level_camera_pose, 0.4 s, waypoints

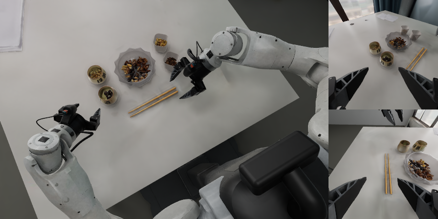R 55 822 288, -61 71 -35, -49 1 87, 78. L -286 795 193, 17 71 68, 97 0 -24, 79. Camera 941, 0 97 24, 100 0 0
R514706322439571465451501587078 L428699298517571568597500476079

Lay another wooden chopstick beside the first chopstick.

R515705323438571466452500588079 L428699298517571569597500476080
